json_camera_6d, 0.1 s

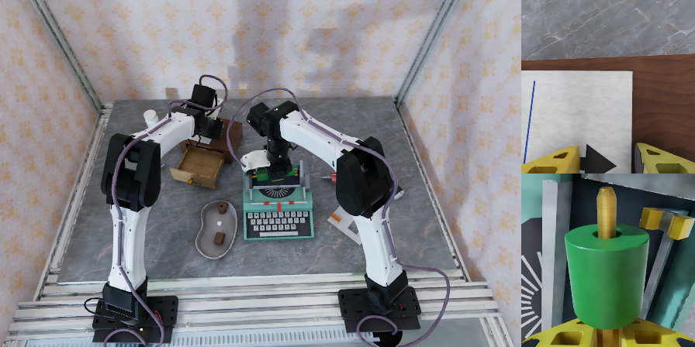R 43 1 928, -2 54 84, -22 -82 52, 9. L -161 -149 1034, 7 -5 100, 96 27 -6, 26. Camera 866, 1 -56 -83
{"right": {"position": [0.043, 0.001, 0.928], "rotation": [-0.975, 0.178, -0.132, -0.221, -0.823, 0.523], "gripper": 0.009}, "left": {"position": [-0.161, -0.149, 1.034], "rotation": [0.266, -0.961, -0.072, 0.961, 0.270, -0.055], "gripper": 0.026}}

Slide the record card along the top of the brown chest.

{"right": {"position": [0.044, 0.002, 0.939], "rotation": [-0.975, 0.179, -0.131, -0.221, -0.816, 0.535], "gripper": 0.000}, "left": {"position": [-0.161, -0.143, 1.037], "rotation": [0.271, -0.961, -0.049, 0.960, 0.274, -0.056], "gripper": 0.026}}
